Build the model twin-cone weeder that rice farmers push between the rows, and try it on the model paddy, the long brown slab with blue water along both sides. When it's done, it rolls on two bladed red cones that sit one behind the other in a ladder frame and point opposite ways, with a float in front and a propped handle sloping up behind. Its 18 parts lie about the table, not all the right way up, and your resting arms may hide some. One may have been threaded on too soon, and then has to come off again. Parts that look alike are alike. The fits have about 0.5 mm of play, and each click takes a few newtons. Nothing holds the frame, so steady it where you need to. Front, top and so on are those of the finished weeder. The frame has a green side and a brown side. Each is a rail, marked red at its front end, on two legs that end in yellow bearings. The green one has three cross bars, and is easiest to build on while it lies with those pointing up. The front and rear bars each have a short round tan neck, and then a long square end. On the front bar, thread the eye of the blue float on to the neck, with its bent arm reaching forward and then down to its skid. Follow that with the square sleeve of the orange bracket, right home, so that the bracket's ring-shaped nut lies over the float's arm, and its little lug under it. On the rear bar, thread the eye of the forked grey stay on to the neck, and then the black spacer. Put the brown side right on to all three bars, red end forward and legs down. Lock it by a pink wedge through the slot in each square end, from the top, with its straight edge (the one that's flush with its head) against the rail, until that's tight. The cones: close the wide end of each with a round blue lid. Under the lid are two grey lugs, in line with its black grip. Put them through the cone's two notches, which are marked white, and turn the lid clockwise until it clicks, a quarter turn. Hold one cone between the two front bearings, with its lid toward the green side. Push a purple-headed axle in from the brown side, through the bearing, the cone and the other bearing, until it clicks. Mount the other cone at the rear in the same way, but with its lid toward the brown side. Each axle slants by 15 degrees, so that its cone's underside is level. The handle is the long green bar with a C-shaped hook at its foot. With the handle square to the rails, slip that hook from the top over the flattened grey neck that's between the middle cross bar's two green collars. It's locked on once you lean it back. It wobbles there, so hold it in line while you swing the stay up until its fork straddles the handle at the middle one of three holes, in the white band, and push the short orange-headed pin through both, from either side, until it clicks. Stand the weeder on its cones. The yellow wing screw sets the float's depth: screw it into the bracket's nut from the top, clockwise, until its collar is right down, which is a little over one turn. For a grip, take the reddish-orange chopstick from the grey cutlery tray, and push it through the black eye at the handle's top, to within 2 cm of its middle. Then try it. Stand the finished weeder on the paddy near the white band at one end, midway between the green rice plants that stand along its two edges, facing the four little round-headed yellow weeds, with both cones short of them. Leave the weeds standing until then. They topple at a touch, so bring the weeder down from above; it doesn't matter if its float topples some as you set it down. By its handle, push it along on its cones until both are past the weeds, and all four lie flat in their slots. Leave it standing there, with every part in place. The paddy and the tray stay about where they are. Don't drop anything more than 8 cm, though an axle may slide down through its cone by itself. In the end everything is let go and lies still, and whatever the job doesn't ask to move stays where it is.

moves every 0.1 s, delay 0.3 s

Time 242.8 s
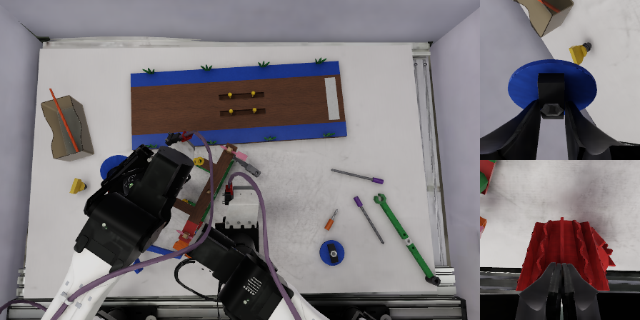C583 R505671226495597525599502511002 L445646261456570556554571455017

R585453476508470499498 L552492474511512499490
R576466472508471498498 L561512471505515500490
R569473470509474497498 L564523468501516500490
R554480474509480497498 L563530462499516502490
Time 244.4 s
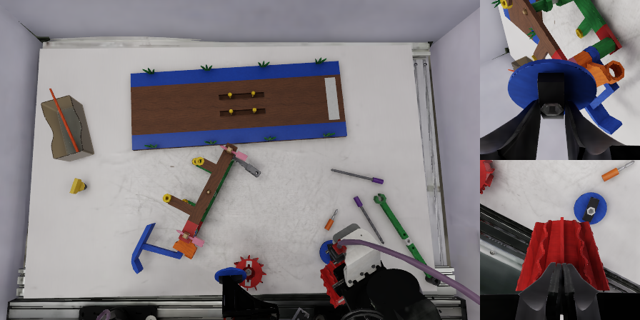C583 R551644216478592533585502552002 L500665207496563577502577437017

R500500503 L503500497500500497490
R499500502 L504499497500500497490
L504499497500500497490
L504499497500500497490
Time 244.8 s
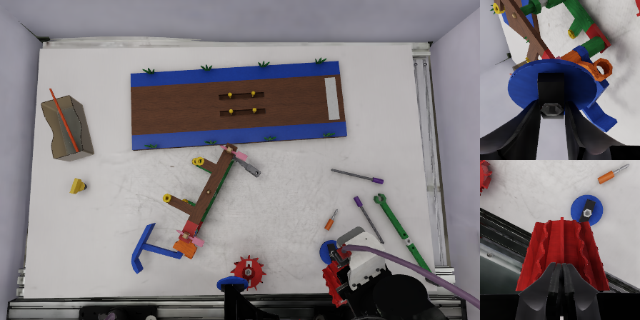C583 R552644216478591536585500552002 L500666204497563577499577437017

L504499497
L503499498
L503498499
L502498500
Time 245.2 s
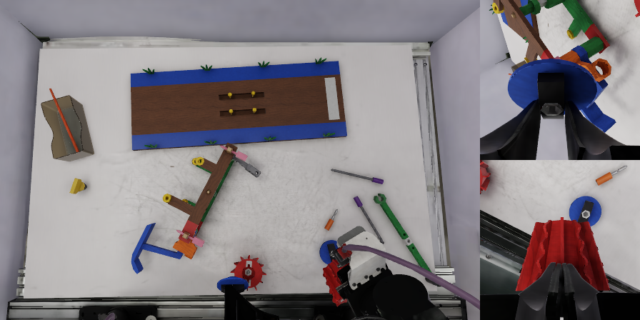C583 R552644216478590536585500552002 L501667204498563577500577437017

L502498500
L501498500
L501498500
L501498500
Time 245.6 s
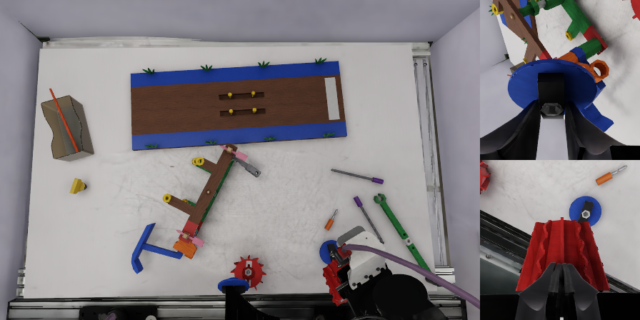C583 R552644216478591536585500552003 L501667204498563577501577437017

L501498500
L501498500
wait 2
R488515517494519498498 L503504506501500499490
R476530533488539496498 L505508511500501498490
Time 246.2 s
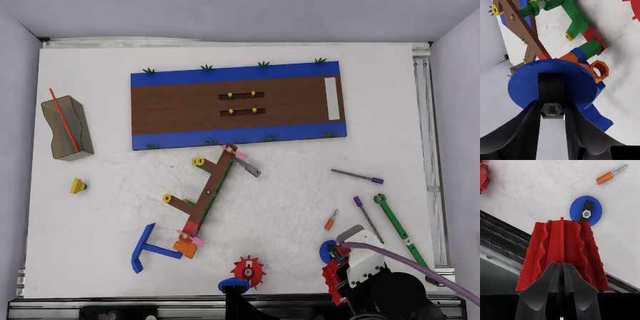C583 R552644217478591536586500551003 L501666204498563577501577437017

R463548545486550491498 L504512515
R456556549488553488498 L501516519
R451556541495545489498 L494515521501499503490
R450546531503537491498 L491512520501499503490
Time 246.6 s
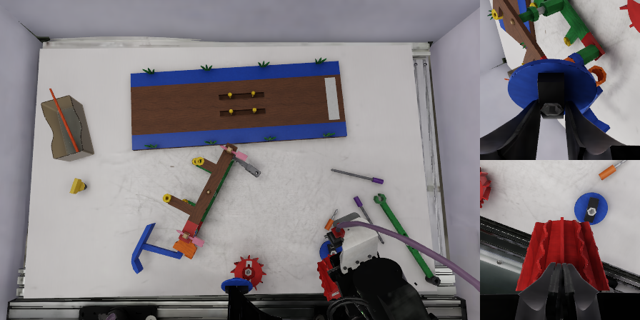C583 R546651222491595528595500531002 L504667204502564577504577436017

R441528519509522498498 L492507514
R432516511512511503498 L492504510
R429505501513502507498 L493500507
R431498494513496509498 L493499506
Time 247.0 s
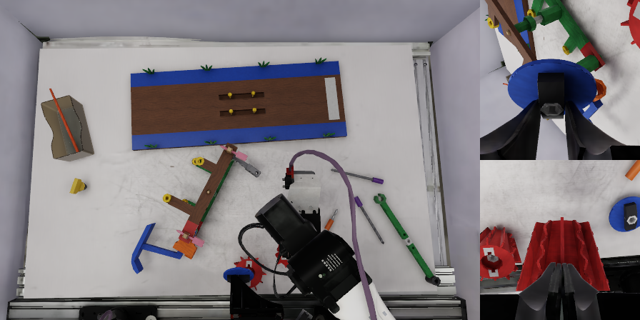C583 R529670232512597520599488497002 L503672209499564577503577436017

R447496490510495507498 L492499506
R461496490507495505498 L491499506
R480497496504498502498 L492498505
R493498501503500500498 L494497504
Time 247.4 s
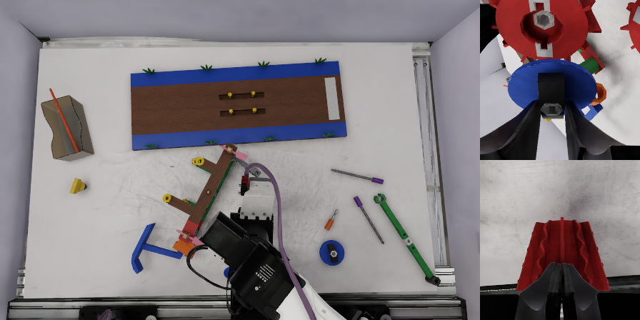C583 R507672229502595530600498501003 L504673209500564577502577437017

R500499502 L498497502
R502499502502501498498
R503499502502501498498
R503499502502500498498
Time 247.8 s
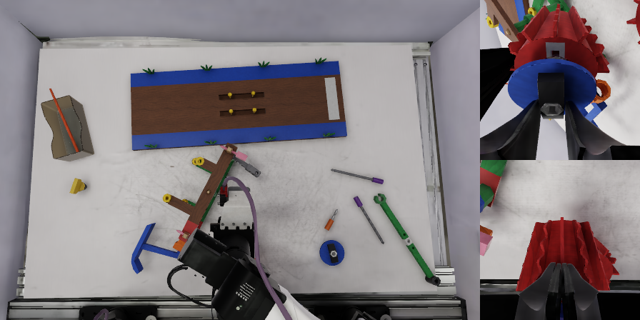C583 R501672227498595532600501503003 L501672210499563577502577437017

R503499501
R502499500
hold
hold
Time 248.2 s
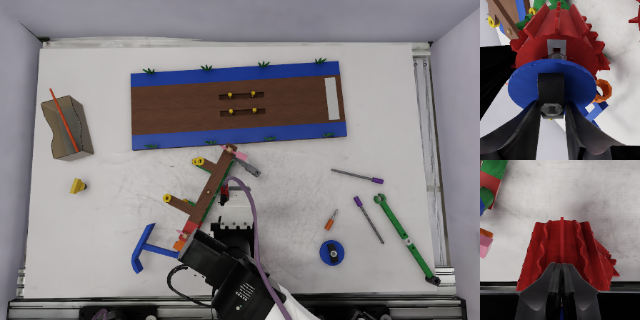C583 R501671227498594533600501502003 L501672210499563577502577437017

hold
hold
hold
hold
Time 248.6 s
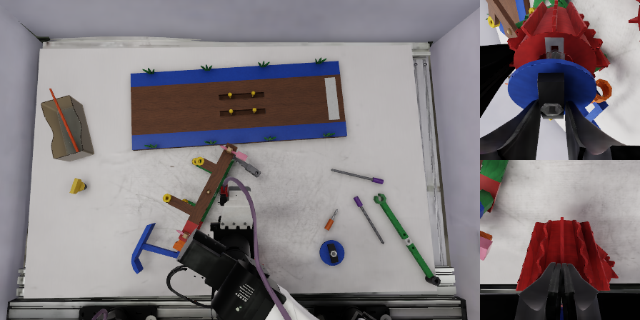C583 R501671228499594534600500502003 L501672210499563577502577437017

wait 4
L501503502
L501505503
L501506504
L501505503
L502503502
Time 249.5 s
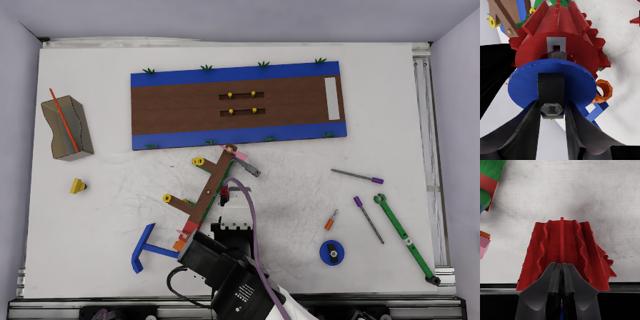C583 R502671227500594534600500502003 L501672211499563578502578437017

L502501500
hold
hold
hold
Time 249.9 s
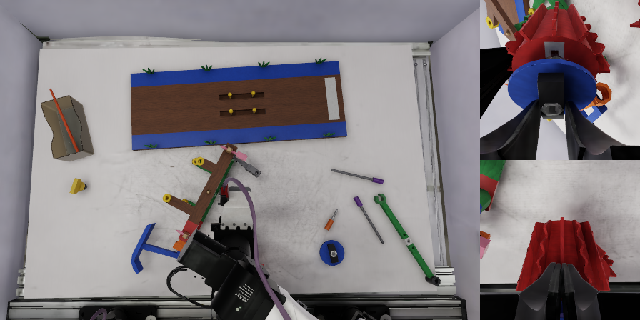C583 R502671227500594534600500502003 L501673211499563578503578437017

L502503501
L502505503
L502504503
L501504502
L501503501
L501503500
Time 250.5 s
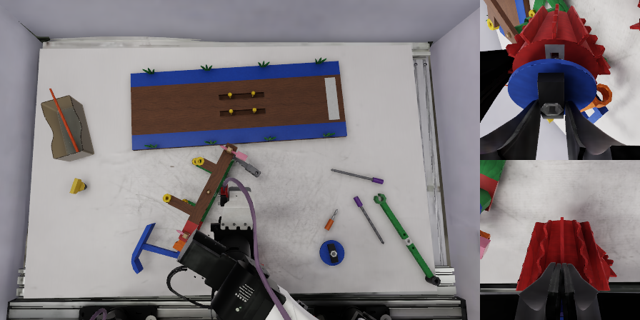C583 R502671227500594534600500502003 L502673212499563578502578437017

L501503500
L501503500
L500503500
L500502500
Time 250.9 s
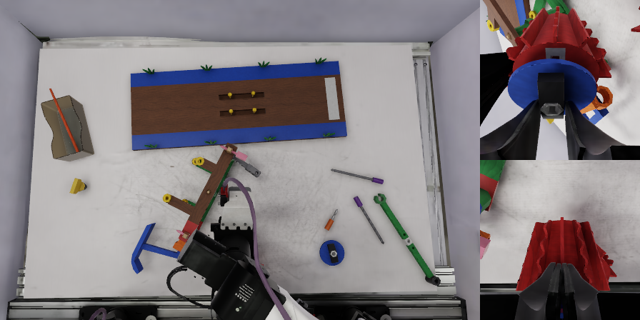C583 R502671227500594534600500502003 L502674212499563578502578437017

hold
hold
hold
L500501501
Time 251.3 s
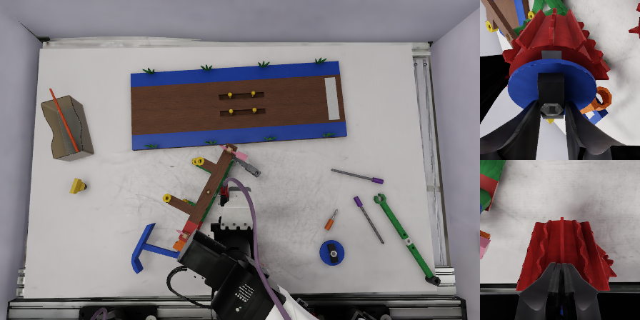C583 R502671227500594534600500502003 L502674212499563578501578437017

L500502503
L500502503
L500502502
hold
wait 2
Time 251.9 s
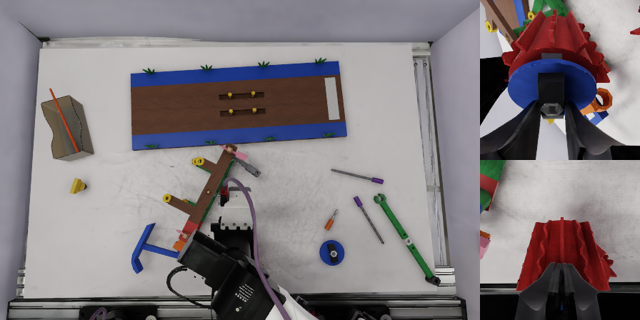C583 R502671227500594534600500502003 L502675213498563578501578437017

L502501502
L503503504
L503503504
L502505505
L501506505
L501505504
L502503502
